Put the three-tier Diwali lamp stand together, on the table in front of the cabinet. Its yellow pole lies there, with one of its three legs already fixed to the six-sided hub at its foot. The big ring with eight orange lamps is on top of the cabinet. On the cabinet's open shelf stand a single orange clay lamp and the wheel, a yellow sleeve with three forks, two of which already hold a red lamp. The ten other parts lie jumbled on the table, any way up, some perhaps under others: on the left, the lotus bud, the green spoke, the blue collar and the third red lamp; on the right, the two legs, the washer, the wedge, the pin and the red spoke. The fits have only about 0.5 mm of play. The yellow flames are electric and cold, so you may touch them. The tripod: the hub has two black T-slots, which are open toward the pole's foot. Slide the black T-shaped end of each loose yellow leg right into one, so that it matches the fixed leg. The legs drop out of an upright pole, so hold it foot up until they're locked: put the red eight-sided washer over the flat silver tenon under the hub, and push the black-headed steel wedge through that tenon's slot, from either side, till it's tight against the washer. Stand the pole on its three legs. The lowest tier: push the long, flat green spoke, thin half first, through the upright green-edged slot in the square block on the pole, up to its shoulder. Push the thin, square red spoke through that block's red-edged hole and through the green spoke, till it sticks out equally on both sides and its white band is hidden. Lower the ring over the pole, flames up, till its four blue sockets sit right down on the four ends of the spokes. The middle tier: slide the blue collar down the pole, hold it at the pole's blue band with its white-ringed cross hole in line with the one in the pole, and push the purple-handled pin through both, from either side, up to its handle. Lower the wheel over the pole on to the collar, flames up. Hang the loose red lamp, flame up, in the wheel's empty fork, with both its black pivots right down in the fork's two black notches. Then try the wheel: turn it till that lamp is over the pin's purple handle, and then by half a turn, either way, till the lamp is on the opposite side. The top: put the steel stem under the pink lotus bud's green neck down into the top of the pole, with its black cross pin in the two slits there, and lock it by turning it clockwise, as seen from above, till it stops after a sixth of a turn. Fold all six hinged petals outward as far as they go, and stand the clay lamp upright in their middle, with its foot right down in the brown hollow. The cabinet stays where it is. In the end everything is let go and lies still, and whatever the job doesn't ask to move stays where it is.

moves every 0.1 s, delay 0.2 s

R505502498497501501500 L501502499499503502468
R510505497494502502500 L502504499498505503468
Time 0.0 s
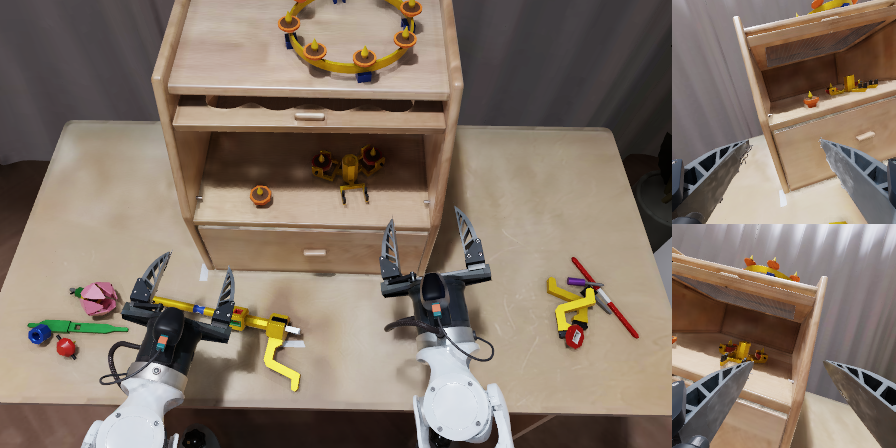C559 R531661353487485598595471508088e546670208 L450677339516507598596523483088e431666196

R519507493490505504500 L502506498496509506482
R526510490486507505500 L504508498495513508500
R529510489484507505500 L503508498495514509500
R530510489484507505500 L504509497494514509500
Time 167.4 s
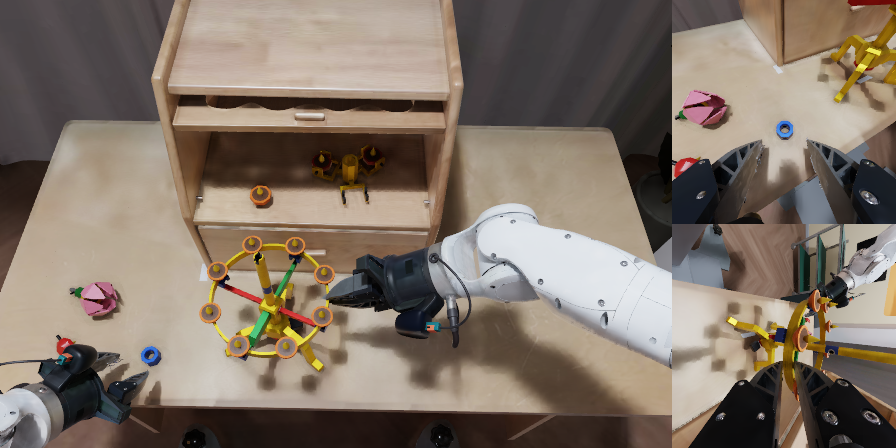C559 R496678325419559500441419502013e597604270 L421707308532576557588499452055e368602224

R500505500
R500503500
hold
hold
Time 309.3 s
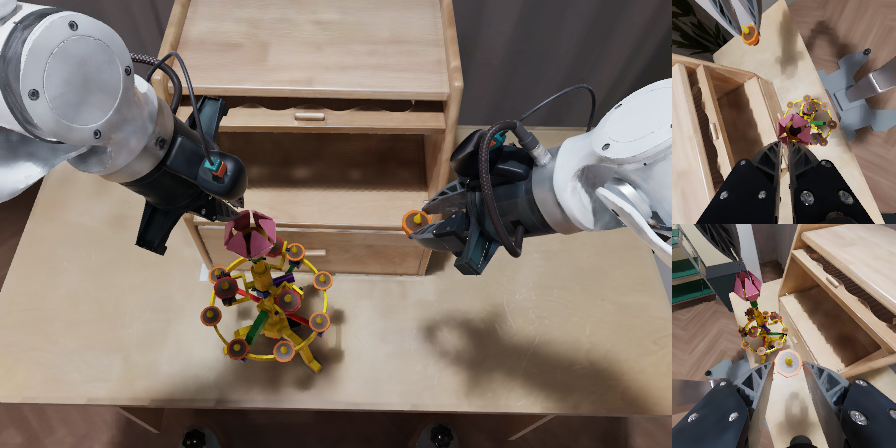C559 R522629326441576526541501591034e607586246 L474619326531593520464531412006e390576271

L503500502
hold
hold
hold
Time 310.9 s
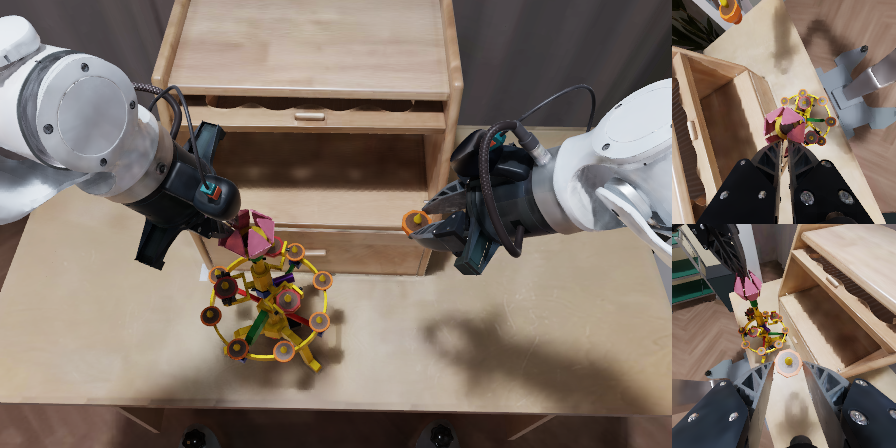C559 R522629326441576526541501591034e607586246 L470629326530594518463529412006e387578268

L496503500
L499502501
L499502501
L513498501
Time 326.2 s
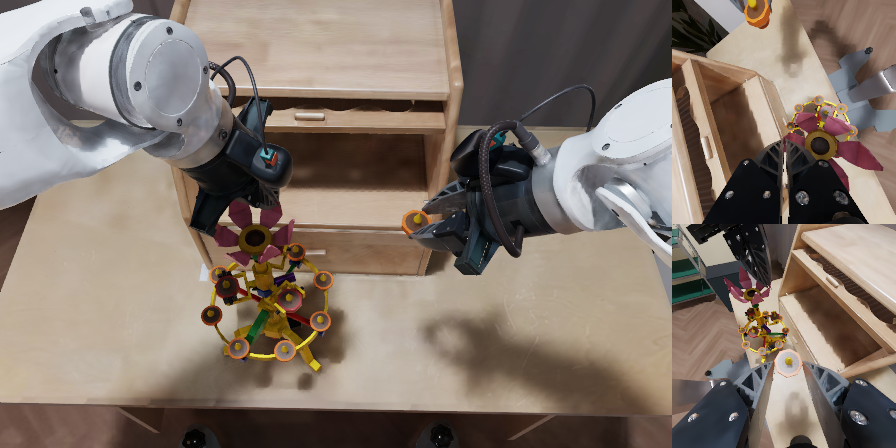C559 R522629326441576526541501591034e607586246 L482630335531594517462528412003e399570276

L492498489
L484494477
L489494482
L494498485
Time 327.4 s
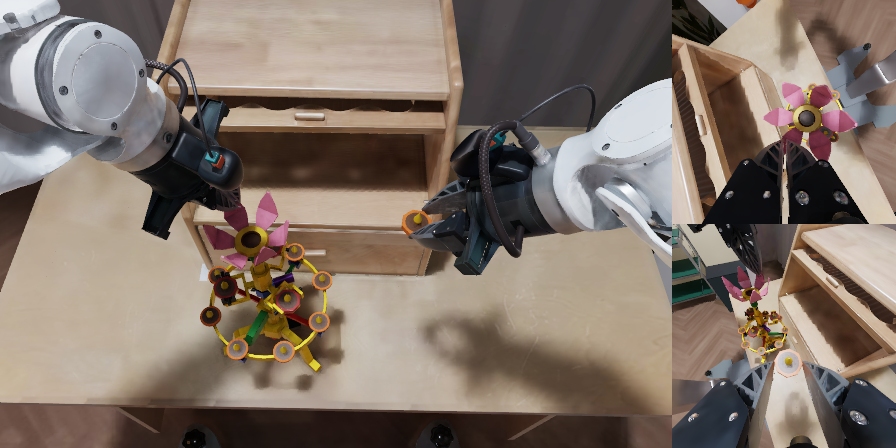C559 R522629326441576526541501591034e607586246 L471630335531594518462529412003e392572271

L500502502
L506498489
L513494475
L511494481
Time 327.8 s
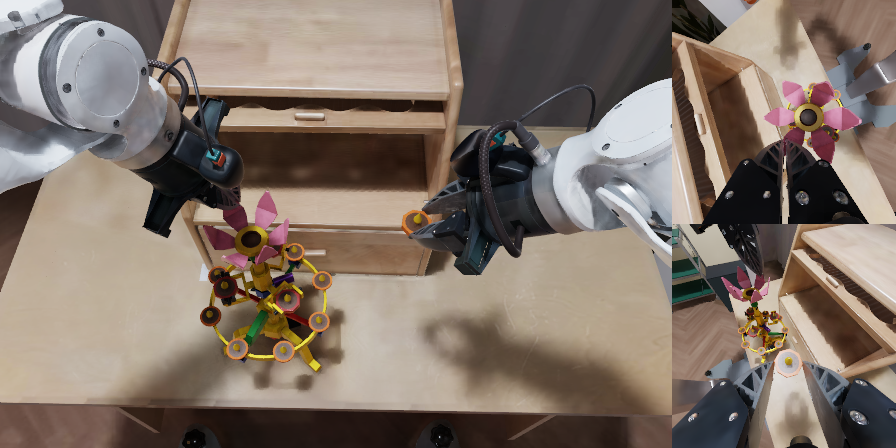C559 R522629326441576526541501591034e607586246 L471630334530594517463528412003e392572271

L507498488
L508499487
L513500479
L516502475
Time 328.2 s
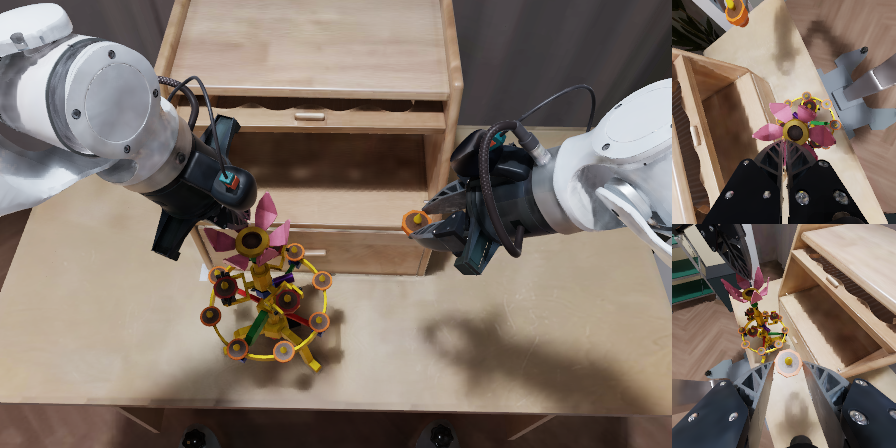C559 R522629326441576526541501591034e607586246 L475628327530594517463528412003e392571269

L514504477
L511506480
L506505488
L501503495
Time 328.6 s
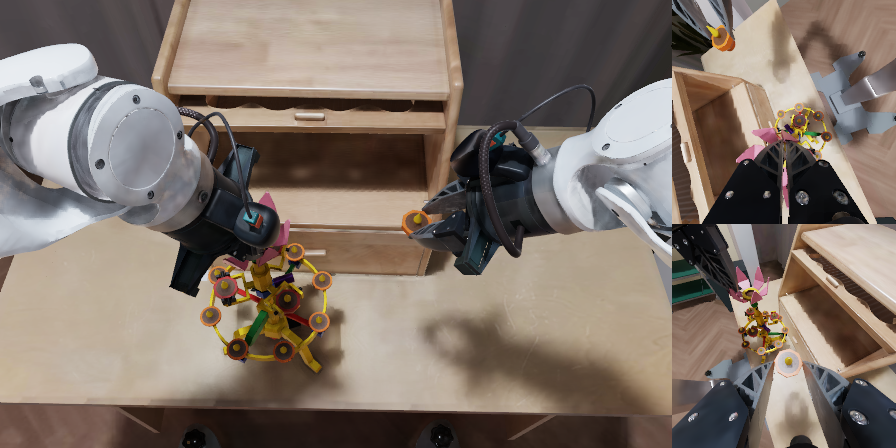C559 R522629326441576526541501591034e607586246 L480629318530594517463529412003e392570269

hold
hold
L496494508
L493487516
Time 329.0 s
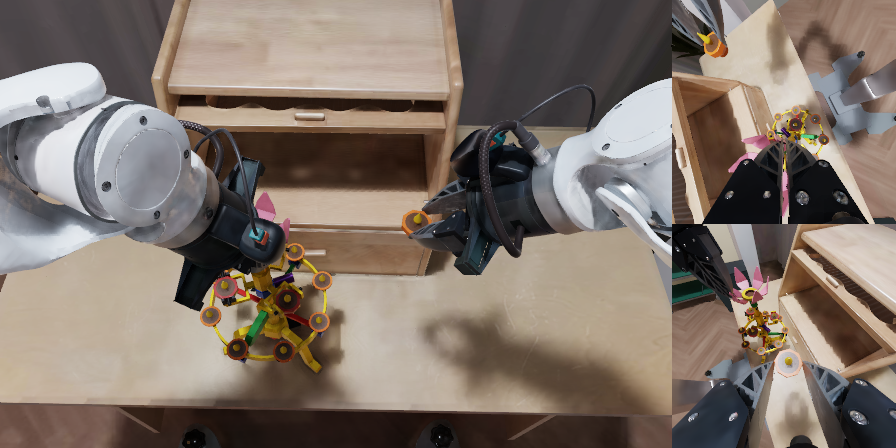C559 R522629326441576526541501591034e607586246 L481630316530594517462529412003e392570269

L490477521501499500540
L489471520501499500540
L491472517501499500532
L494476513501500500513
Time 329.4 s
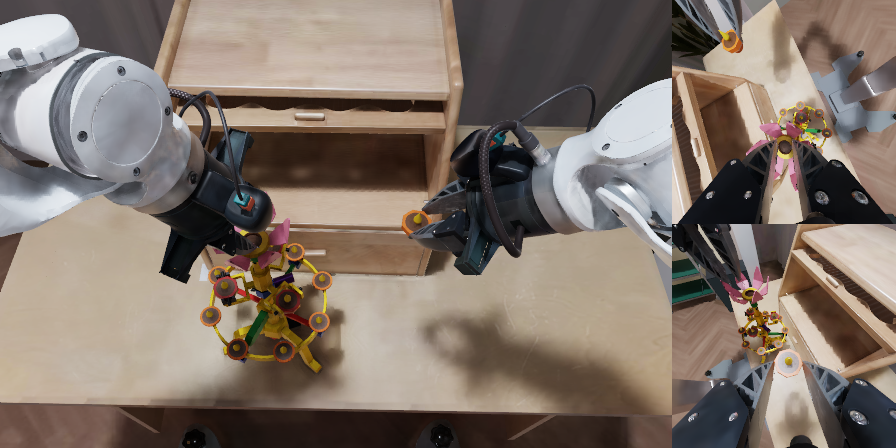C559 R522629326441576526541501591034e607586246 L478624321530594517462528412027e392569268

L497486507
L499495503
hold
hold
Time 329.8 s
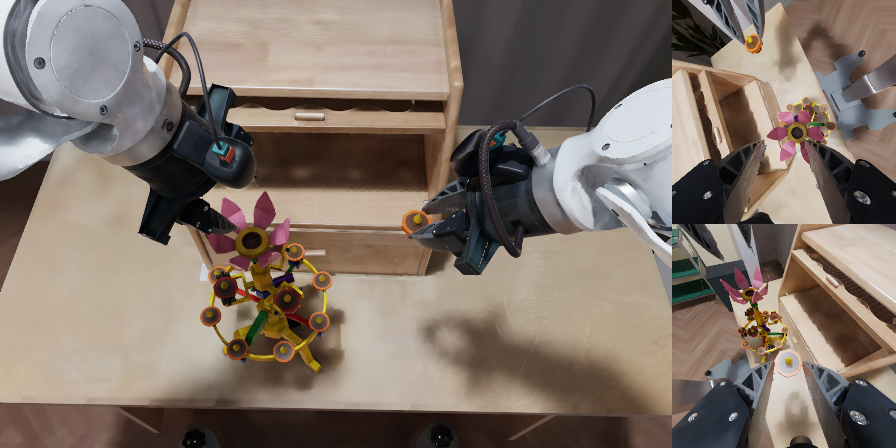C559 R522629326441576526541501591034e607586246 L476616325531594518462529412050e393566268

L499503506500500500460
L498507512500500500460
L496517520500499501466
L495521523500499501485
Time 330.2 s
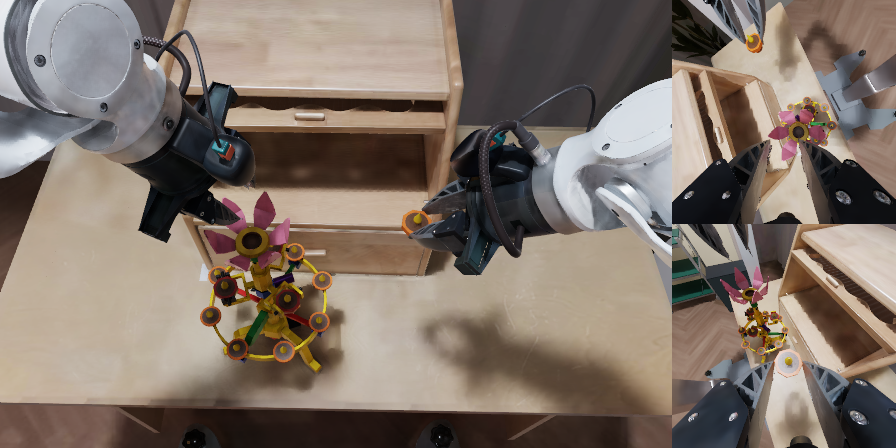C559 R522629326441576526541501591034e607586246 L476617327531594518462529412025e394567268

L496516517
L499515511
L501517507
L500517505
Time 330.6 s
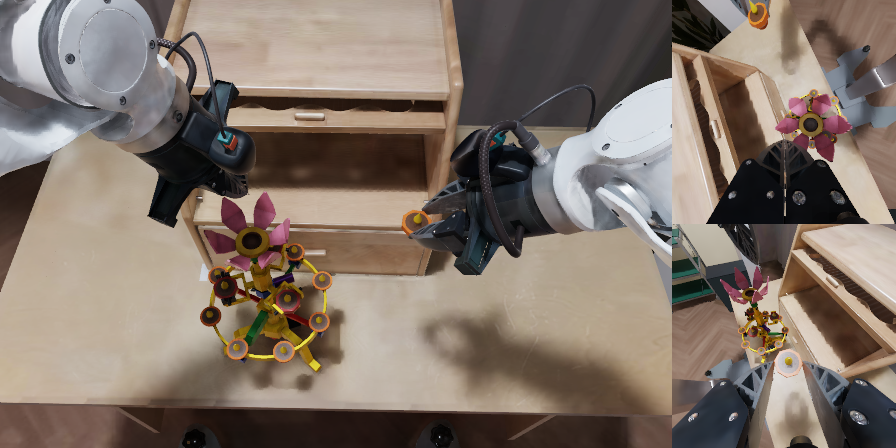C559 R522629326441576526541501591034e607586246 L474623334530594518462529412000e395569271

L500511503
L503509502
L505508501
L505507500
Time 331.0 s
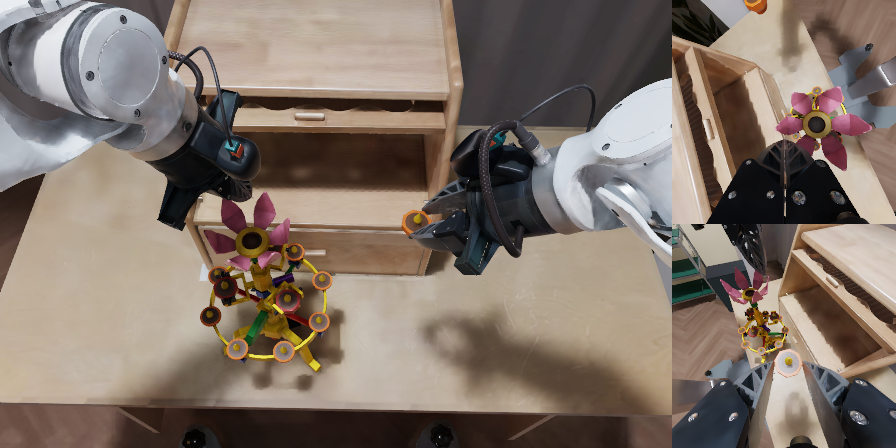C559 R522629326441576526541501591034e607586246 L475628336530594518463529412000e396571273

L504505500
L505504500
L507503499
L505502499
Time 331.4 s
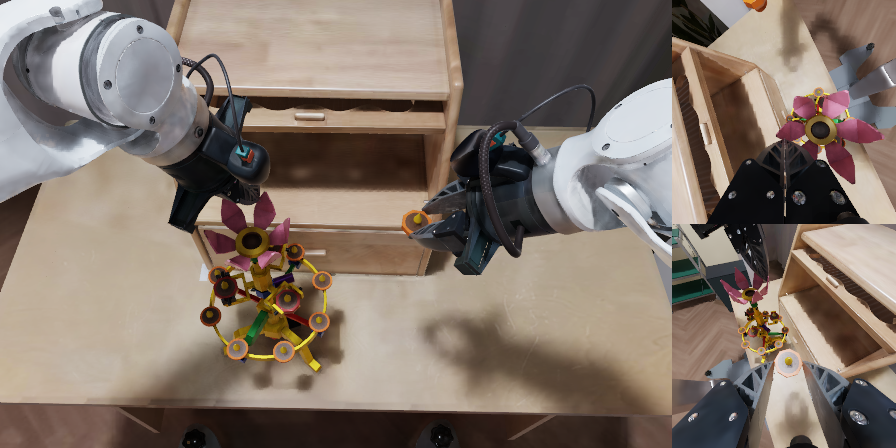C559 R522629326441576526541501591034e607586246 L476630336530594518462529412000e397571274

L503501499
L503501499
L503500499
hold
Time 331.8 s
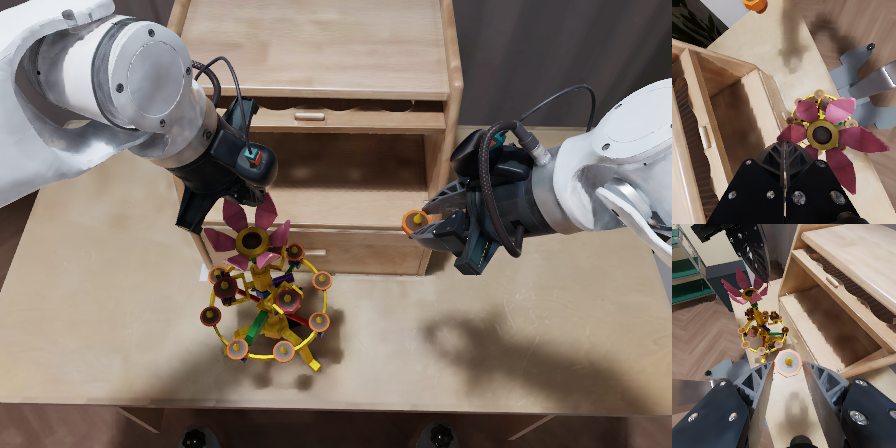C559 R522629326441576526541501591034e607586246 L478631336529594518463529412000e398571275

hold
hold
L499496500
L497491500
L495481494500501499540
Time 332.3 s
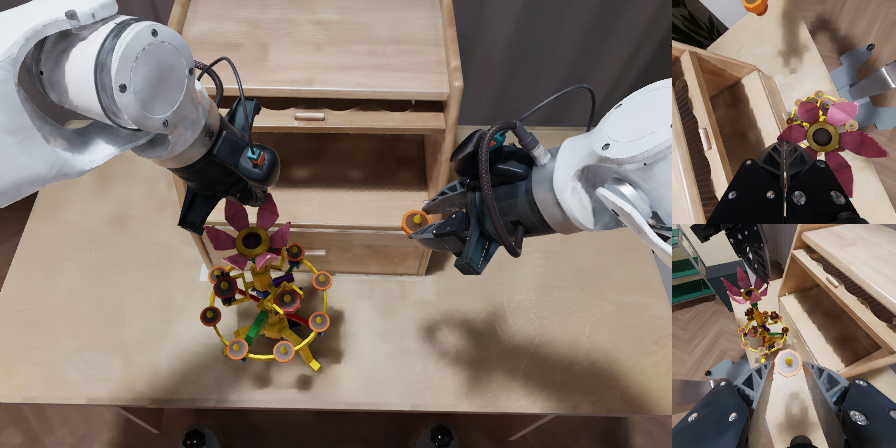C559 R522629326441576526541501591034e607586246 L478630336529594518462528412000e397570275

L494475488500500499540
L495473481500500500538
L497475476500501500518
L498482481501500500506
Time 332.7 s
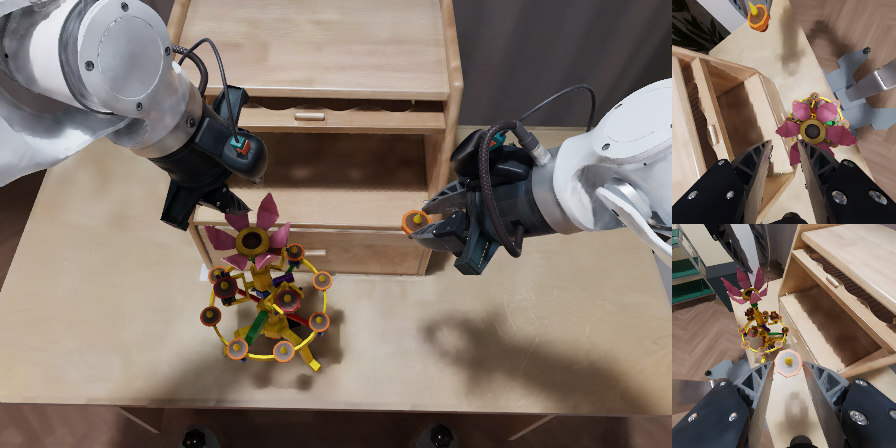C559 R522629326441576526541501591034e607586246 L476623332530594517462528412038e396569272

L498489487
L499495493
L500498498
hold
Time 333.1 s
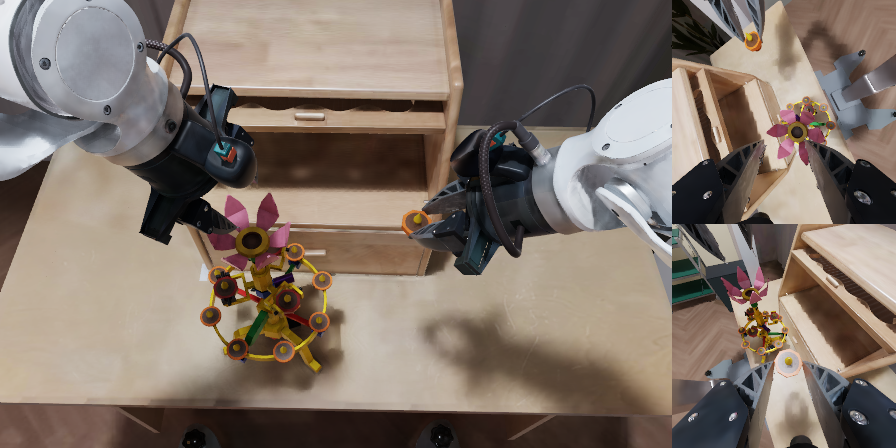C559 R522629326441576526541501591034e607586246 L476616326530594518462529412050e394566268

hold
R493496502 L491499500
R487491504500501499490 L482499500
R480486503500502498490 L472500501
R474482501500503498490 L467501500
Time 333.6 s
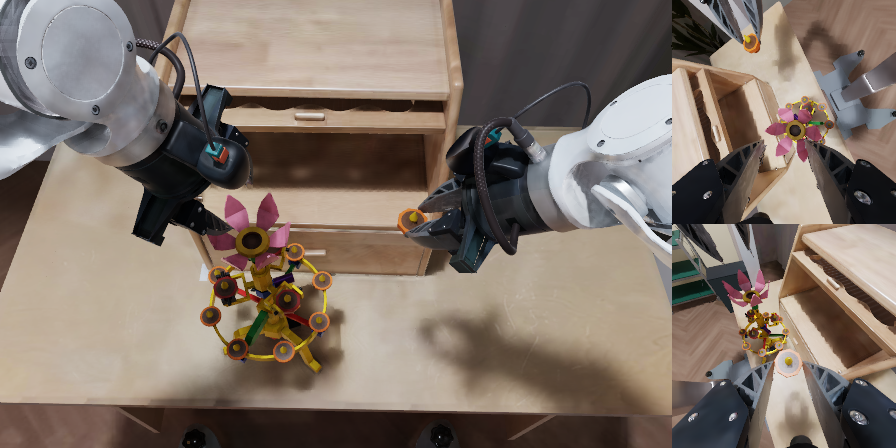C559 R520628327441577526541501591034e606585247 L473616325530594518462529412050e392567266

R474483500500502498490 L467501501
R472487498500501499490 L467501501
R470489498500502499490e484472510 L465501500
R468491496500502498490e480467509 L464501500e487505480
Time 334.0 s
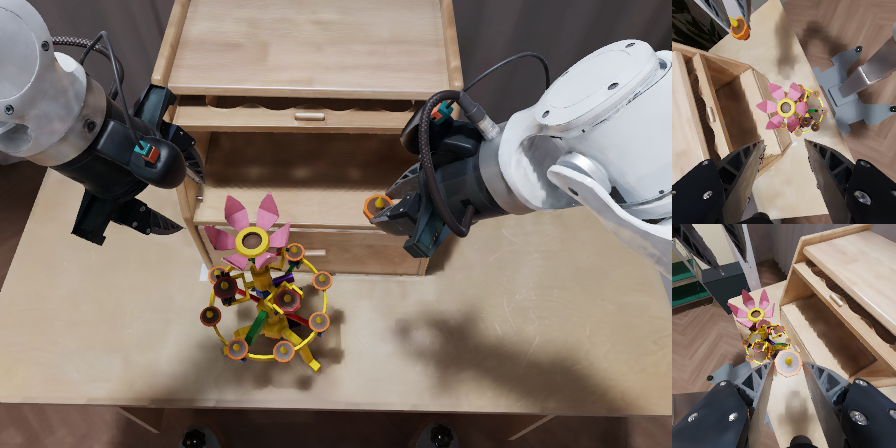C559 R510621327444578527545501589034e601577253 L460616325530594518462529412050e385570260

R469495498 L465501500e488504481
R467498499500501499490 L464501501
R467499499 L466500502
R467501501501501499490e472473511 L475500501
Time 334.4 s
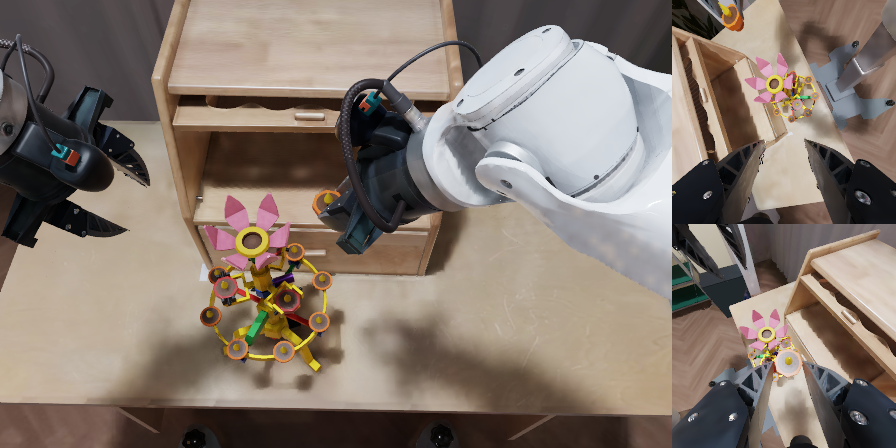C559 R496618326445579528547501588034e593566258 L446616325530594517462529412050e380574253

R466502502e468472511 L482500501
R471503503500501498490 L485500501e498497492
R477509503 L491500501e500493493
R483513503 L497500502
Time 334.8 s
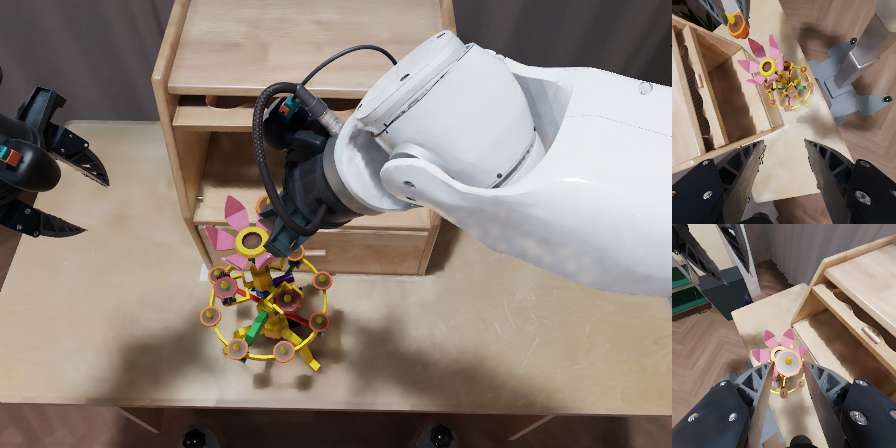C559 R482619325446579529549501587034e583557263 L436616324530594517462529412050e377576249

R487514501
R493508500
R498508500e495496500
R500510500e496497500 Le503490495
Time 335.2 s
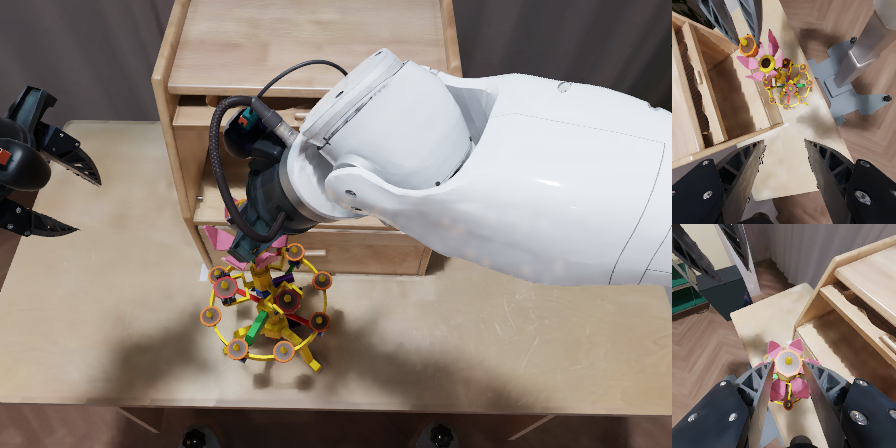C559 R475623326447579529549501587034e576555267 L435616325530594518462528412050e377575247

R501511499 Le503488495
R500509500 L497501500
R500509500
R500507500
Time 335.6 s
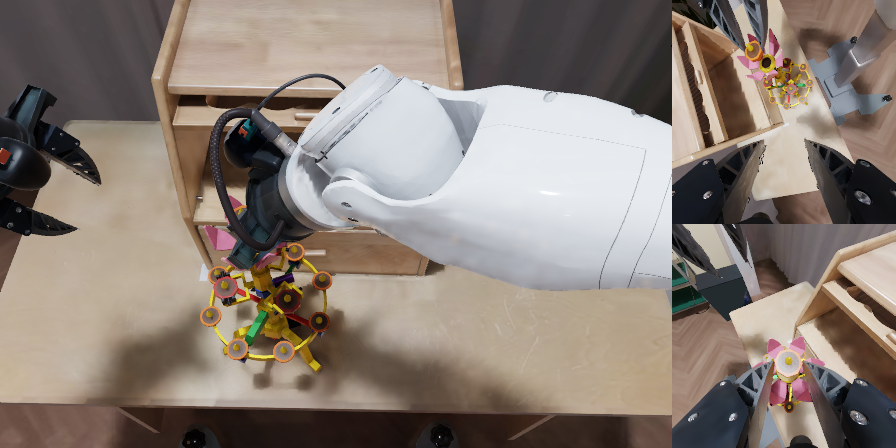C559 R474627326446579529549501587034e575554267 L435616325530594518462529412050e378572246

R500507500 Le504489495
R501508500 Le505487495
R501506499
R500502500
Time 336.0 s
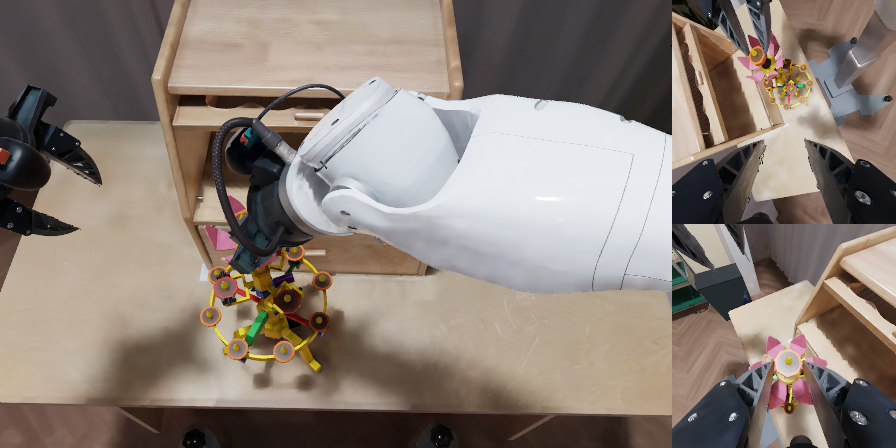C559 R474629326446579529549501587034e575555268 L435616325530594518462529412050e378571246

hold
hold
hold
hold
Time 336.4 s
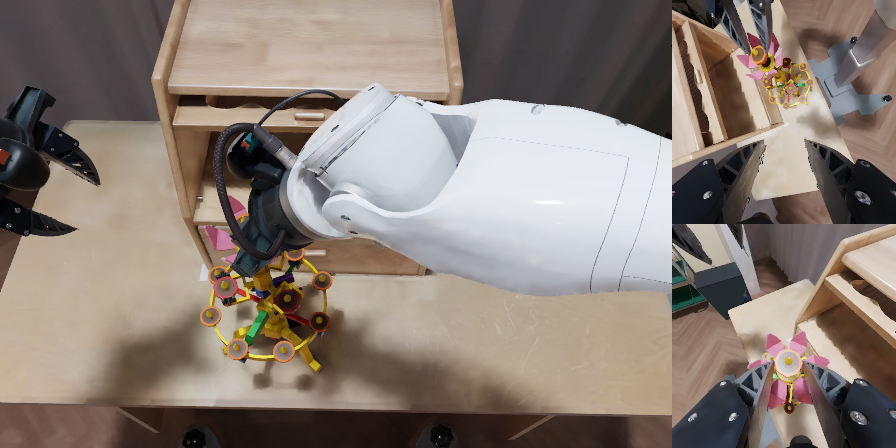C559 R474630326447580529549501587034e575555269 L434616325530594518462529412050e378570245

hold
hold
hold
R501503499500501499490
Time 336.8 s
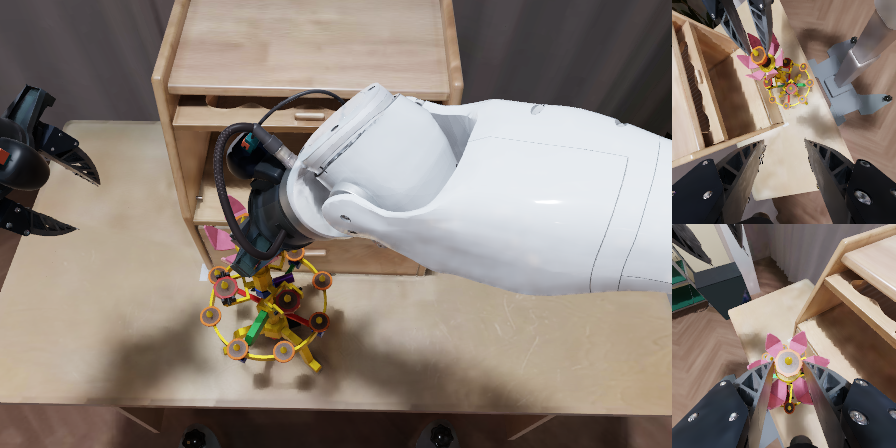C559 R474630326447580529549501587034e575555269 L434616325530594518462529412050e379570245

R503505499
R502506498
R501505499
R501504499
R501502500
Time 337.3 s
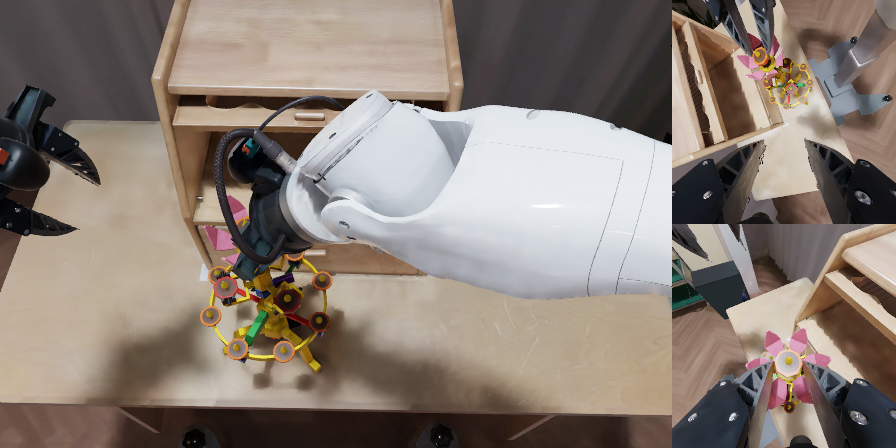C559 R475631326448580529550501587034e575555269 L434616325530594518462529412050e379570245

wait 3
R501501500
R501503500
R501504500
R501505500500500499490
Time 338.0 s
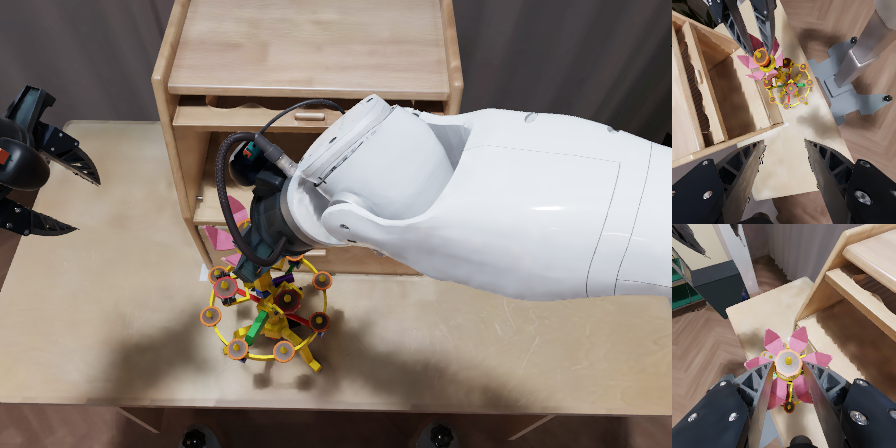C559 R475632326448580529550501587034e575556269 L434616325530594518462529412050e379570245

R500505500
R499505500
R500504499
R500502499
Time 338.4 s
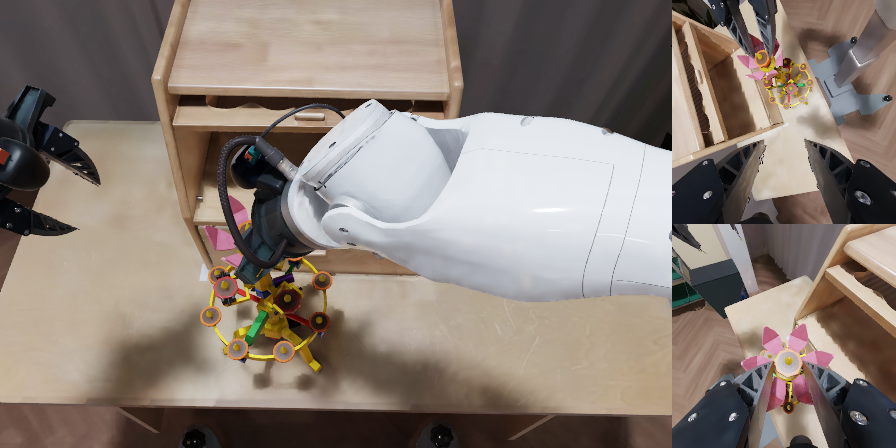C559 R475634326448580530550500587034e575556270 L434616325530594518462529412050e379570245

hold
hold
R500501499500500500514
R500501499500500500506
hold
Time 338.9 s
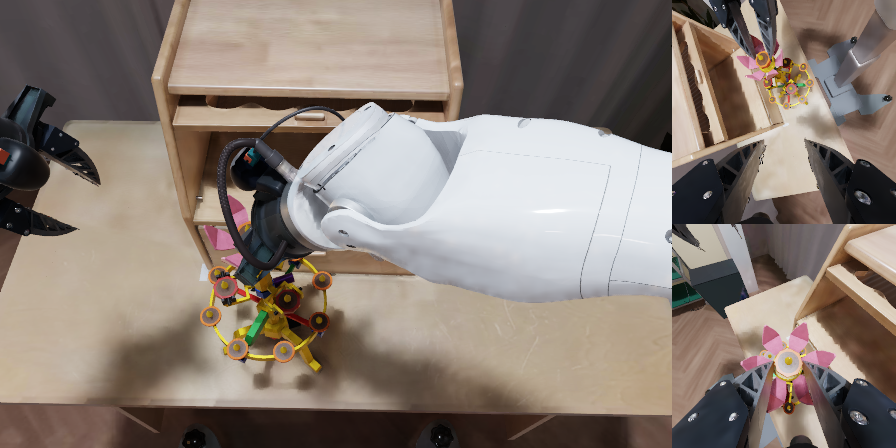C559 R475634326448580530550500587034e575556270 L434616325530594518462529412050e379570245

hold
hold
hold
hold
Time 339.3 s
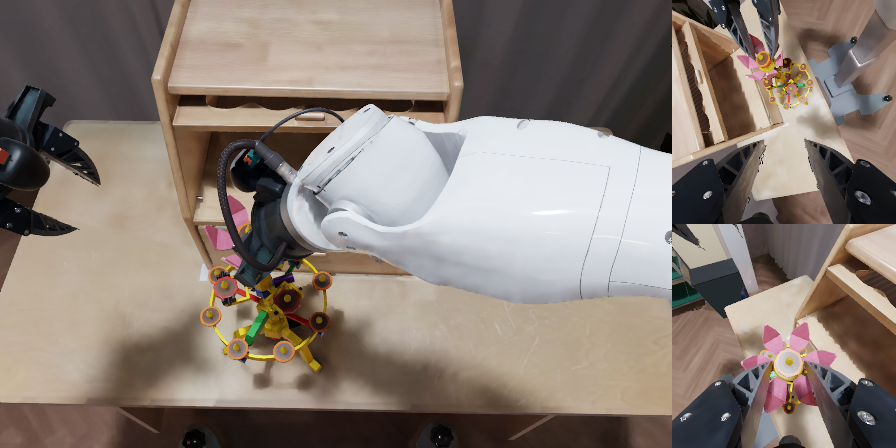C559 R475635326448580530550500587039e575556269 L434616325530594518462529412050e379570245

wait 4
R501496500
R502491500
R503481499
R503473498
R510472500
R518475502
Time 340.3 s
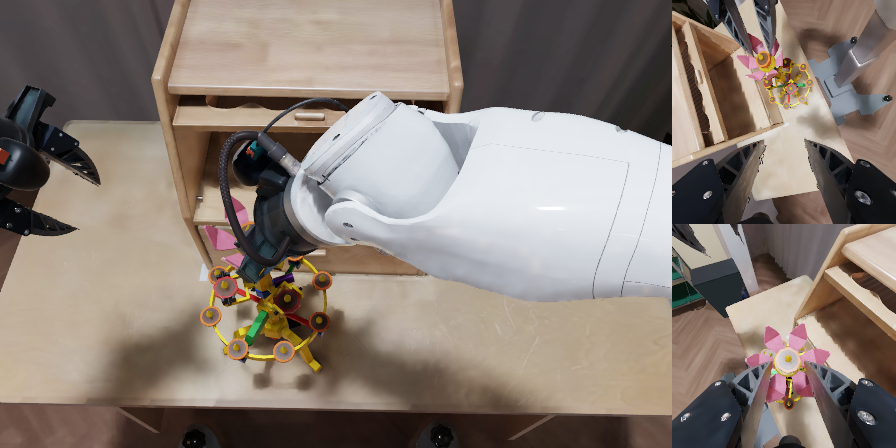C559 R476630325448581529550501587039e576555268 L434616325530594518462529412050e379570245

R527483503
R532490502
R532495499
R532497497
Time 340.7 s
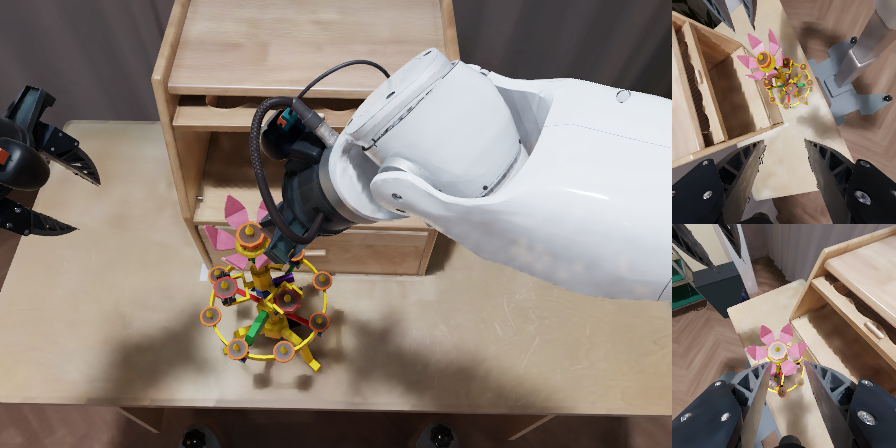C559 R485622326448580530550500587039e583557261 L434616325530594518462529412050e379570245

R533500495e521511478
R534501494e520511476
R532501497
R527501500
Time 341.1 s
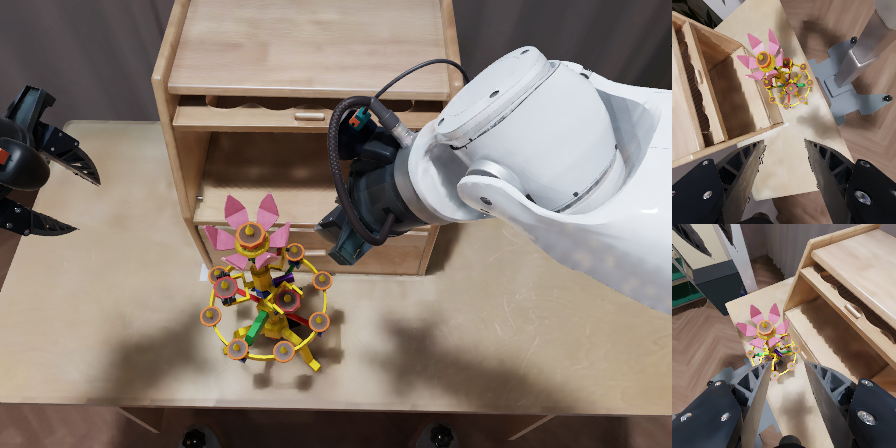C559 R499622325448580530549500587039e593562254 L434616325530594518462529412050e379570245

R521501500
R517501500e504500488
R514500500e501495489
R511500501
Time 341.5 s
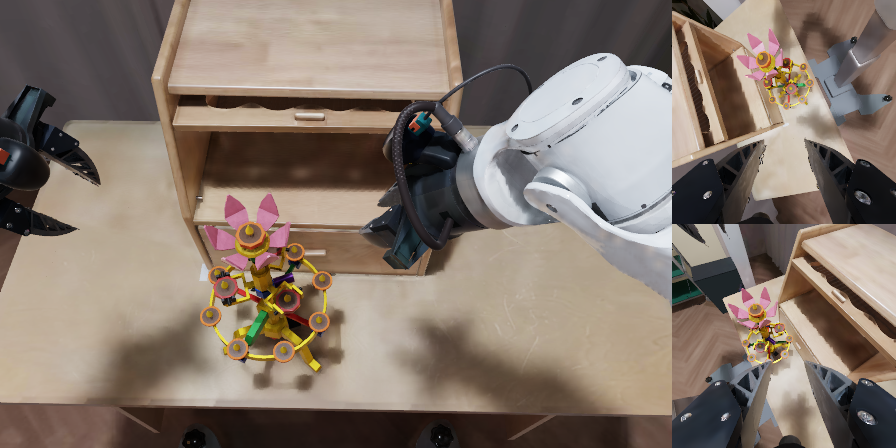C559 R510623324448580529549500587039e599567248 L434616325530594518462529412050e379570245

R508499502
R507499502
R508499502e497492493
R508500502e496489492
